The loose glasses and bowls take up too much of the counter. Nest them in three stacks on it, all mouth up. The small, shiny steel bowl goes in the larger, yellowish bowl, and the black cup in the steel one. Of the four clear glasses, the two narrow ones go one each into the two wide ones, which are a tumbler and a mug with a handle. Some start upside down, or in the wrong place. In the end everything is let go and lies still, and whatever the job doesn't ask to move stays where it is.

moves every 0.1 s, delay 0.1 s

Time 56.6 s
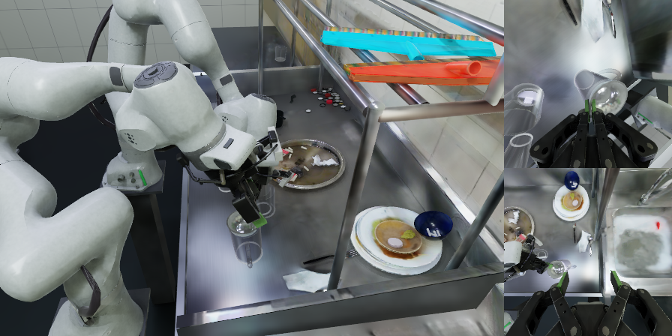C538 R510628375548587508517500401087e364588400 L501685429491594467465466413007e431554504

hold
hold
hold
hold
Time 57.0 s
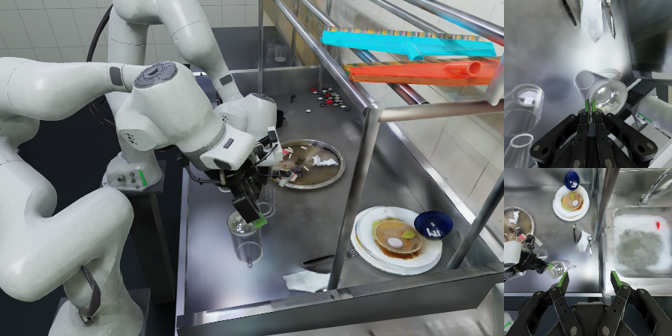C538 R510628375548587508517500401087e364588400 L502685429491594466465466413007e430554504

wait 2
L498486500
L496471501
L490471516501499499493
L486477533503498499493
L482486547505497498493
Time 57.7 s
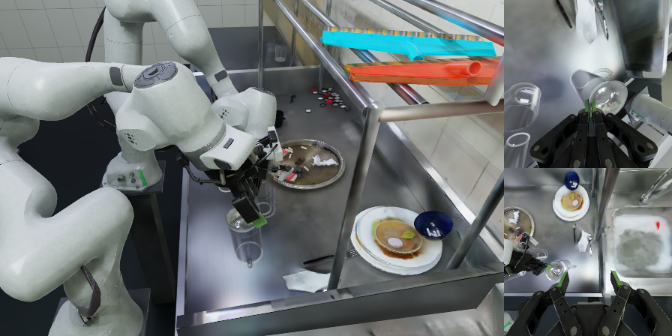C538 R510628375548587508517500401087e364588400 L500679428491592462466461414007e424551502

L485494542507497498493
L484497543507497498493
L484497541505497498493
L482497544503496499493
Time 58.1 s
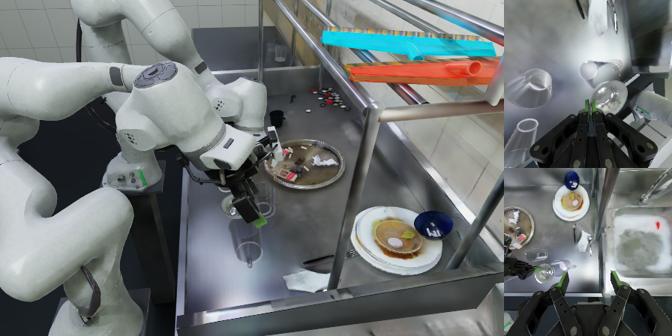C538 R510628375548587508517500401087e364588400 L496678440494594465469465412007e408548491

L486496536502497499493
L484494534502497499493
L483493533501498499493
L480494536501497500493
